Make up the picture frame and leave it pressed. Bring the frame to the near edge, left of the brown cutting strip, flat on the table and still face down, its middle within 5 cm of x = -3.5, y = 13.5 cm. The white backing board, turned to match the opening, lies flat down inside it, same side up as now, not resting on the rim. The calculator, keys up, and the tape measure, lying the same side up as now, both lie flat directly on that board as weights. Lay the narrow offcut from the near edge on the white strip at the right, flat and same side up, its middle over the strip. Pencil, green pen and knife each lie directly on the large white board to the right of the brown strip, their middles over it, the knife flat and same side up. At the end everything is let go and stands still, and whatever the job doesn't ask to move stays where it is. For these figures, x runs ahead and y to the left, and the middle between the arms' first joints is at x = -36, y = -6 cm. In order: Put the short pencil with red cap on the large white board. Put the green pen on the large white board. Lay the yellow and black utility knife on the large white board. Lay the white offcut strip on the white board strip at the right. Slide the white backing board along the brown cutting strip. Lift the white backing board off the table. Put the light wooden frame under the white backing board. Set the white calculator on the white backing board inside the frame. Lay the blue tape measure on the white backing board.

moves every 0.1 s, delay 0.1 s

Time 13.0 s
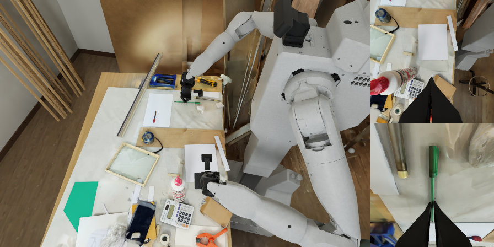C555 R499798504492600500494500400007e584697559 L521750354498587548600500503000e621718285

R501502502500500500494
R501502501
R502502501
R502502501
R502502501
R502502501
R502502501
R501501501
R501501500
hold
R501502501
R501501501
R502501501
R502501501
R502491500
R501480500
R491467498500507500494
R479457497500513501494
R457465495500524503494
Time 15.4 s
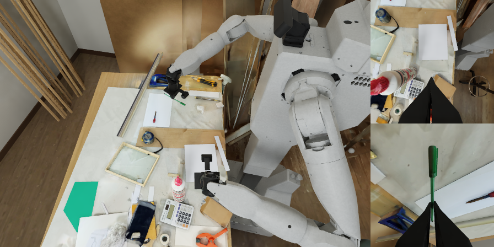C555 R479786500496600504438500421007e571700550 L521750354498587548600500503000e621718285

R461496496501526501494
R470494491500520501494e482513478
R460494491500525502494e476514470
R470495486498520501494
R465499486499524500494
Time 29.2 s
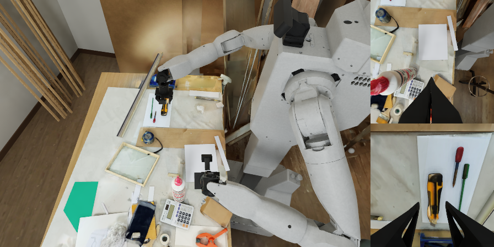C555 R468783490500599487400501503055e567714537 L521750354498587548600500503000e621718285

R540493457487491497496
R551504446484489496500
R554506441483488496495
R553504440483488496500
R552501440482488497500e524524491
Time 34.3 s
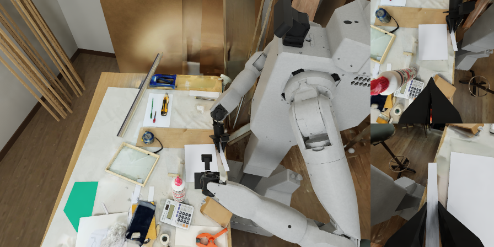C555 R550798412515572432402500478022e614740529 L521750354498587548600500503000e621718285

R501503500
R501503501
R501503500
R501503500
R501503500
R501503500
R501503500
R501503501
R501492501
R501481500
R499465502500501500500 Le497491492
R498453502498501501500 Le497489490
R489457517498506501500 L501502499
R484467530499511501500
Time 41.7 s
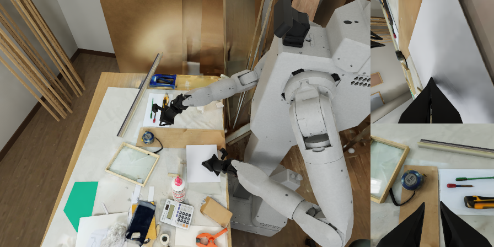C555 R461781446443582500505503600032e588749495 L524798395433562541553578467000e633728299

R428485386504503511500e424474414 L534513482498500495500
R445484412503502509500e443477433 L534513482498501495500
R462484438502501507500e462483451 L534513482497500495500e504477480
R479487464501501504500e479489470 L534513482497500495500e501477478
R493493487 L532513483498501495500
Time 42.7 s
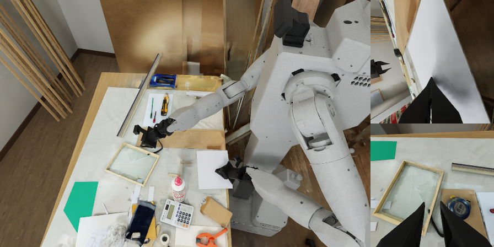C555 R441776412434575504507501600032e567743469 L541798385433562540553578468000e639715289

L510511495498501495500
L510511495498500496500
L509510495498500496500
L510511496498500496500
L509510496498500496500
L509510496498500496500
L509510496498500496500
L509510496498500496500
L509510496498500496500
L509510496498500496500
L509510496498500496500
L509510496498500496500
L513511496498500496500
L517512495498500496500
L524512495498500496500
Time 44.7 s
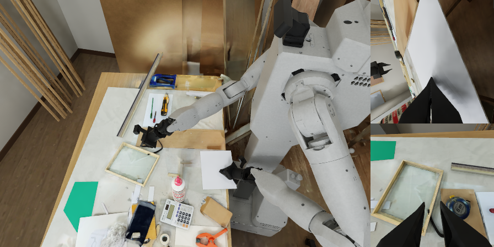C555 R441776413434575504508501600032e567743469 L546798385433562541552578466000e636710284

L510512495498499495500
L510512494498499495500
L510512495498499495500
L510512495498499495500
L510512495498499495500
L510512495498499495500
L510512495498499495500
L510512495498499495500
L510512495498500495500
L510503495498500495500
L510493494498499496500
L512482495499499498514
L509471498501499501506e479477477
L517470498505496509512e487475479
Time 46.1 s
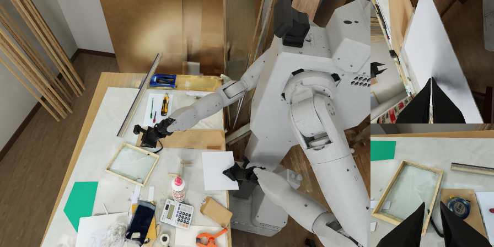C555 R441776413434575504508501600032e567743469 L552797382437568537559573465004e637706282

L523471494508494517508e503475487
L537480490508492518521
L549488490509492515515
L539489493507492512514e522490505
L526490495505494509508e504496500
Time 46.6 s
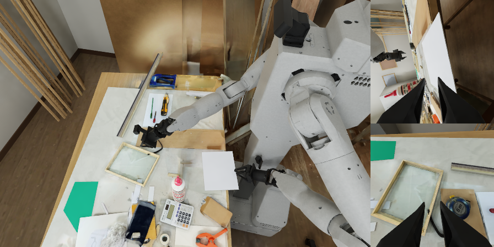C555 R441776413434575504508501600032e567743469 L568787378418545536541589482029e642697278

L503491498503498508500
L489491498501500507500
L491492501501500504500
L494492502501500503500
L495492502501500503500
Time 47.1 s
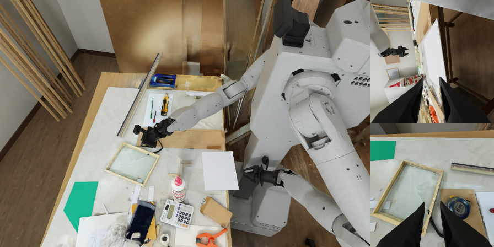C555 R441776413434575504508501600032e567743469 L573786377415540534537592486035e644696279

L495492502501500503500
L496495501
L497496501
L498497502
L499498501
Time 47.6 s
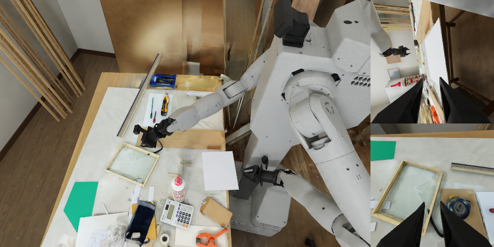C555 R441776413434575504508501600032e567743469 L572785377414538534536592486035e644696279

hold
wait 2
L501509500502500505500
L502518500504500510500
L504531499505500512500e507529520
L505532501506499513500e507534525
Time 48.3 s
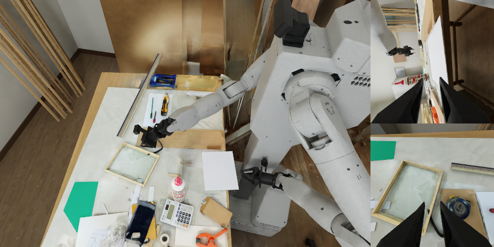C555 R441776413434575504508501600032e567743469 L572788377410527536525596490035e646700282

L500530500505499512500
L497526498504498511500
L492514503503499507500
L486506505502500504500
L484500506502500503500
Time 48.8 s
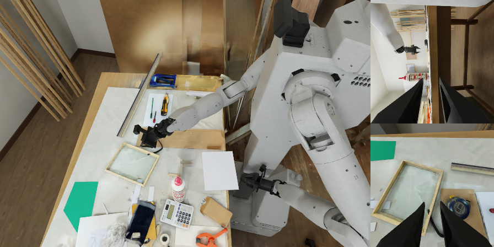C555 R441776413434575504508501600032e567743469 L573799377407508536507600497035e649712292

L484500504501500503500
L488501502501500503500
L493501503e507505509
L495501503e509504509
L495501503501499501500
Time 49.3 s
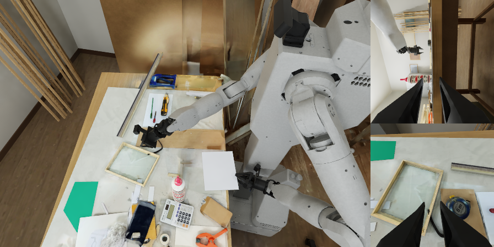C555 R441776413434575504508501600032e567743469 L565798378407502537501600498035e647715294

L498502504
L495502504501500501500
L495501503
L496501502501500501464
L499500501501500500464e506501505
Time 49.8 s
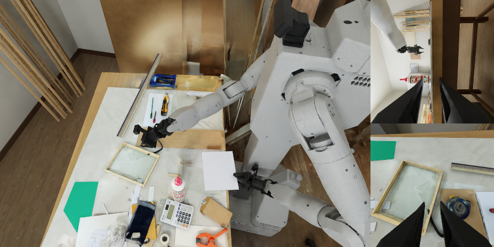C555 R441776413434575504508501600032e567743469 L563799378407500536500600499027e648717296

L501501501501500499480e506500505
hold
L503501502
L503501501
hold
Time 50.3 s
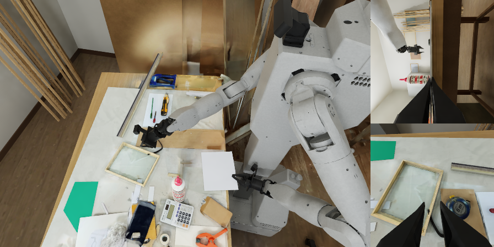C555 R441776413434575504508501600032e567743469 L562799378407500536500600500002e649717297

hold
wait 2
L500491500
L500482500
L501473500
L500470497
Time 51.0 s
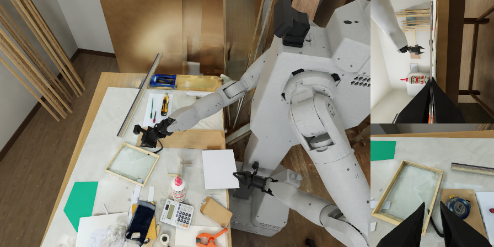C555 R441776413434575504508501600032e567743469 L563795380407501536501600501002e650714295

L500469492499502497497
L502468489499504494497
L505466482499506490497
Re503502494 L506466477499507488497
R496511503500502500500e502501489 L507471480499507488497e436450448
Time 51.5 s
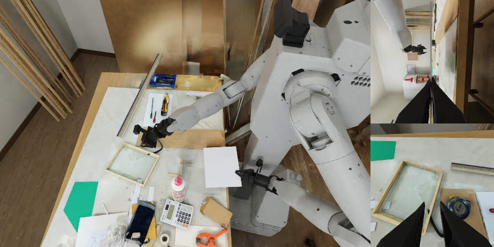C555 R441776413434575504508501600032e567743469 L563780375409509540510600501002e645701282

R494521504500505499500 L505474482499507489497e426454452
R493530503500506499500 L502479488499505493497e434466464
R493531500500506500500 L501484491499504495497e445476474
R495527499500504500500 L499490495499503497497e458485483
R498523498 L495494497e472494491
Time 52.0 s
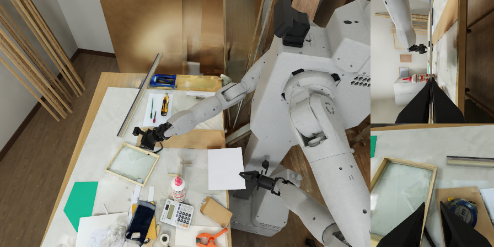C555 R438790418436576511518501598032e567742465 L567773370413520544522598500002e627688269

R499516498500501500500e502500488 L493497499
R499513498e502500487 L495497501
R501511495 L498498500
R503510495 L499498500e488501498
R501505498500500500468 Le488501498
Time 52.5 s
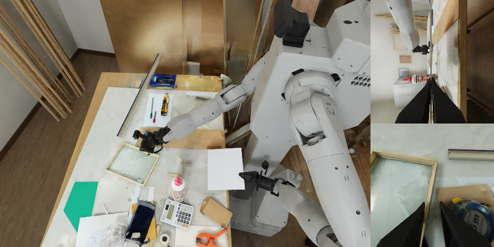C555 R437796417435575512520501598032e567742461 L566772369413520545522598499002e621687267

R500502499500501500468 L495499500
R501502500501501499484 L495498500
R501502498500499499495 L503500501
R501501498500499500495 L504501501
R501501499500500499495
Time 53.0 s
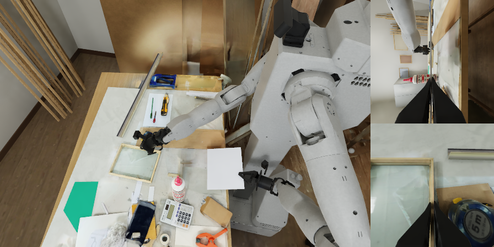C555 R437796418435575513521501598006e567742460 L565772370413520545522598499002e619687266

R501501498
R501501498
hold
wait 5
R499491500500497500495
R497481500500495500495
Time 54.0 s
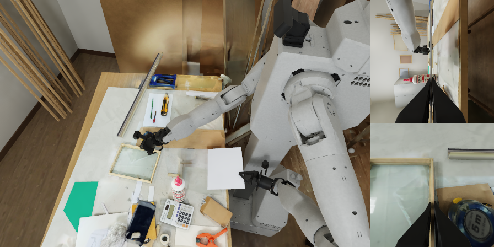C555 R437796417436575513521501598006e567742461 L565772370413520545521598499002e618687266

R495472501500492500495
R490462503500490503495
R487463506500483504495
R485465508500477505495
R487475511500475504495
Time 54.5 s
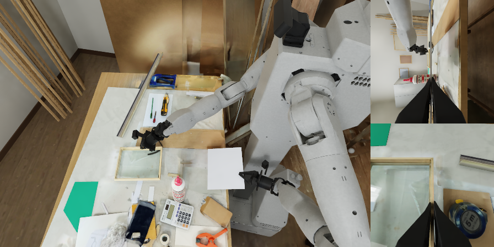C555 R438788413438578495495502600006e566741470 L565772370413520545521598499002e618687266

R489482513501475504495
R490485509501474504495
R490484505501473505495
R489482503500474505495
R489481498500474505495e468462532
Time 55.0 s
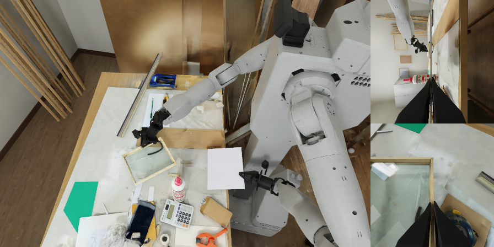C555 R440788414448578466447502585006e557732493 L565772370413520545521598499002e618687266

R493480492499473504495e469462524
R497481489499471504495
R503482488499472505495
R509484486499473505495
R527488481499475503495
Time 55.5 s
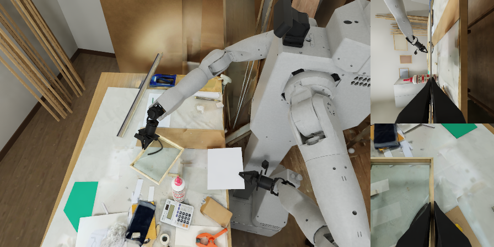C555 R444786409470577444413502549006e546718503 L565772370413520545521598499002e618687266

R539492480499477503495
R552493481498483502495
R557496486498489502495e522511524
R559498490498492502495e527516525
R563505493499493500495
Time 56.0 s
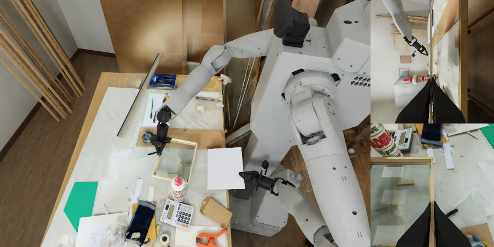C555 R468784399487576437402499520006e547716510 L565772370413520545521598499002e618687266

R564504491499492500495
R562500488498491501495
R548497488498493501495
R539496487498495501495e516510506
R527500481498496502495e512513496
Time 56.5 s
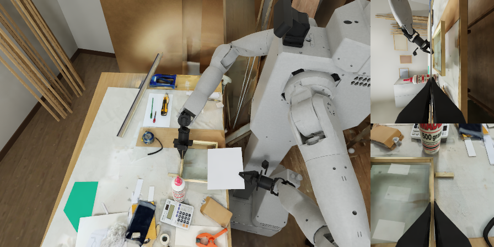C555 R497790397495578437400501509006e558722518 L565772370413520545521598499002e618687266

R520504475497498501495
R514507474
R510505473
R503504482
R500506490
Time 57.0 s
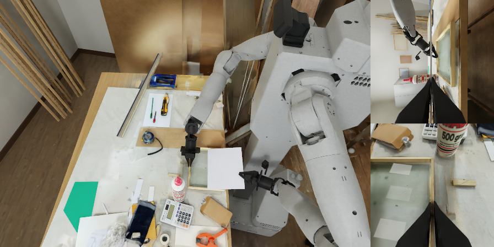C555 R506795388496577436400501507006e561727514 L565772370413520545521598499002e618687266

R499506495
R500504496
R499501498500499501519
R500500499500499501519
R500500499499499501515e504504499
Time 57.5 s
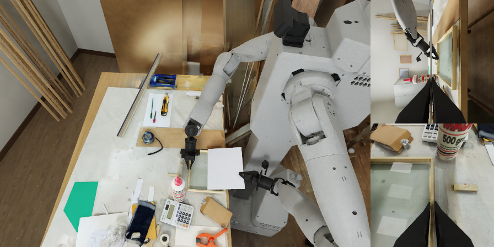C555 R505796386496576435400501507015e561728512 L565772370413520545521598499002e618687266

Re504504499
R502501499
hold
hold
hold
hold
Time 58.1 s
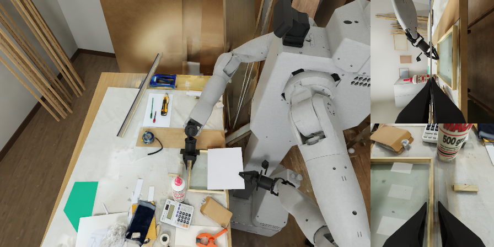C555 R505796385497575434400501506024e562729511 L565772370413520545521598499002e618687266

hold
hold
R501489499
R501478499
R495466503502500501500 L495504504499500501497
R488459508504500501500 L489508508498501503497
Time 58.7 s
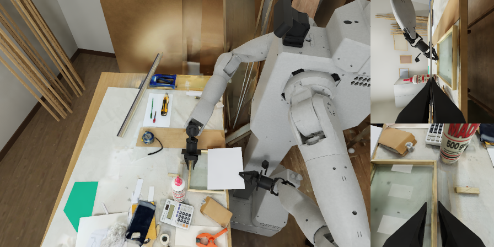C555 R508793384498576435400501505024e561728512 L565772370413520545522598499002e618688267

R474455518509501501500 L482513512497501504497e502522509
R469455523512501501500 L479516515497500504497
R468455523512500501507 L481516512498500504497
R468455523512500501507 L486516508
R473463519510501501505 L491517504
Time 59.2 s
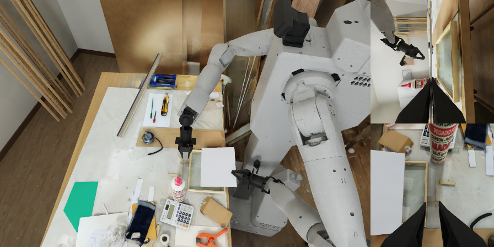C555 R498774393499587450400502505028e551717515 L557779374412517545516599494002e619697271

R479470513507500502500 L494516502
R491484506503500501500 L497509502
R498494501e494490501 L499503502e507504504
R500498499e496494501 L501500502e507502502
R499497500 L502500501
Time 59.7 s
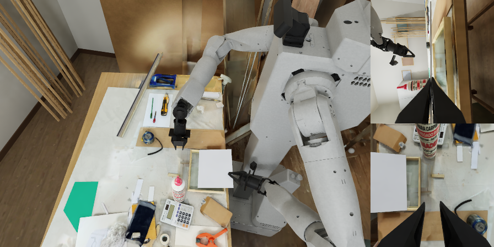C555 R493767398498591458400501506031e544707517 L554784375412516545515599493002e621701273

R495494500 L503501501
R496494500 L503501502
R498497500
R499498500
R500499500
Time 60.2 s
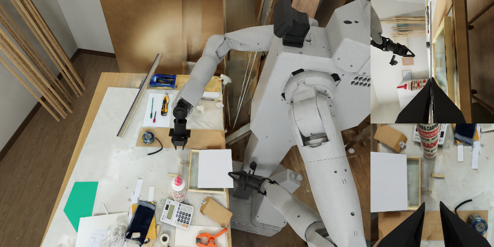C555 R492766398498591458400500506031e544706517 L555784375412517545515599493002e622701273

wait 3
L494503499
L488505499
L484507498
L480506497
L482505498
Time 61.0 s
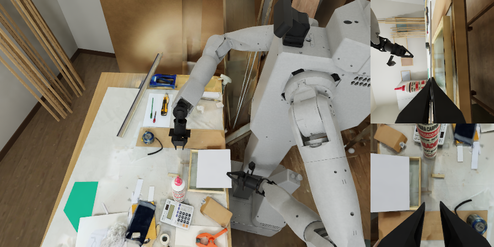C555 R492765398498591458400500506031e544706517 L552786375413517546516598494002e621702274

L485505499
L489504501
L492503503
L493503504501500500497
L494503503
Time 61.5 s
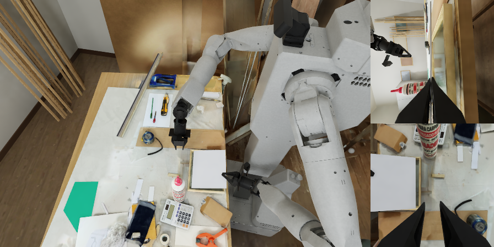C555 R492765398498591458400500506031e544706517 L547788376413517546516599494002e620705275

L494504501502500500497e508505505
L495506499503500499497e510506506
L497506499503500499497
L499507498502500499497
L497506498
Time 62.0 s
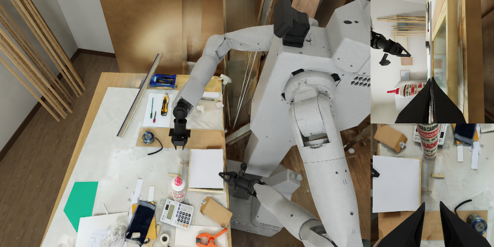C555 R492765398498591458400500506031e544706517 L544789376413515547516599498002e622707277

L494503498
L494501498
L496501499e503502502
L498501499e504502502
hold
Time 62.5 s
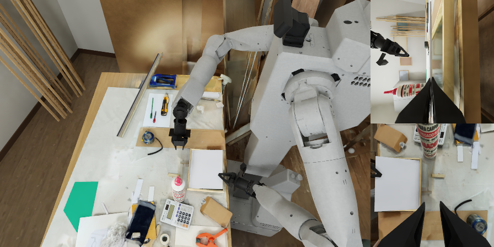C555 R492765398498591458400500506031e544706517 L543791376413516547517599499002e622708278

L501501498
L500501498
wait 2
L499498499498500497514
L498496500496500493508
L498495501493500487511
